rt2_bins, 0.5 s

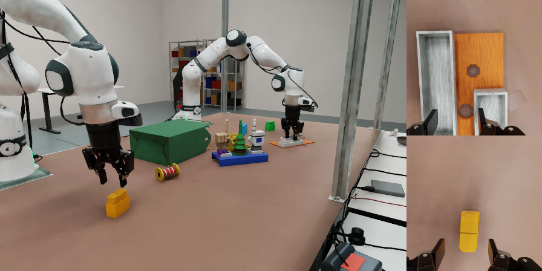R 508 -468 94, -5 14 -99, 96 29 0, 59. L 648 542 28, 1 3 -100, 89 -45 -1, 54. Camera 1120 -907 397, -57 79 -24, 81 58 0

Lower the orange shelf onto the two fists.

0 128 128 128 127 128 128 85 128 128 127 127 129 127 215
